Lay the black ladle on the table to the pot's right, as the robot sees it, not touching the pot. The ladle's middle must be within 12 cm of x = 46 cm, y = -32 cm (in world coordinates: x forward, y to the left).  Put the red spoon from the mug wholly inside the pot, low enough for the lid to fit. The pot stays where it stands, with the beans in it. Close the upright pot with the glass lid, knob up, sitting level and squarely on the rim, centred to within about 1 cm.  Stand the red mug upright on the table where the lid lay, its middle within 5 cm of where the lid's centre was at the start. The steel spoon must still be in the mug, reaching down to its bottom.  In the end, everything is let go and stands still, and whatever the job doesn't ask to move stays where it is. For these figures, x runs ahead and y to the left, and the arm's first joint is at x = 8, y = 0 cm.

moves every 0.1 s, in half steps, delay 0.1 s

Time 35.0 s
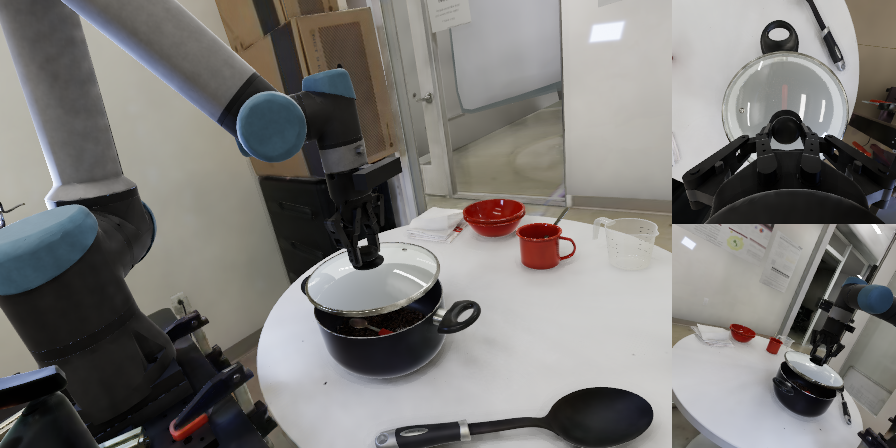C519 R497569397499600500432499426043

R502496499
R502496499
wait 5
R500506500
R500510500
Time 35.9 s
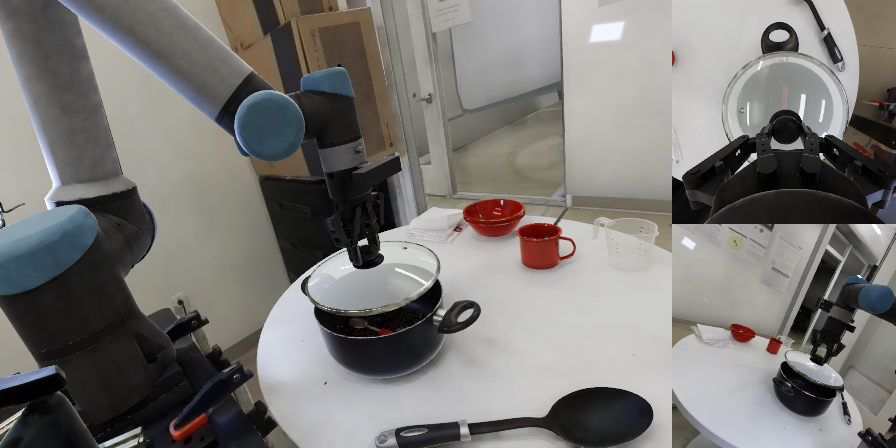C519 R497568397500600501432500426043

R500524500
R498536501
R498542501
R497538500
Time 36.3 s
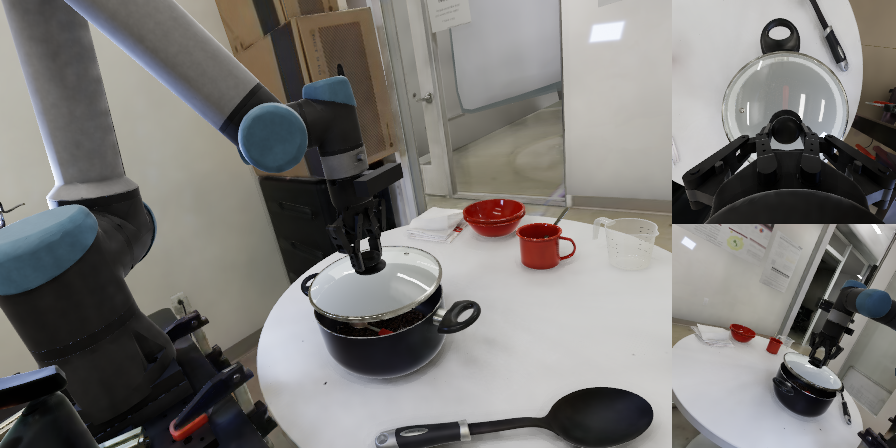C519 R497572397500600501432501426043

R497530500
R496526501
R498520501
R497516500
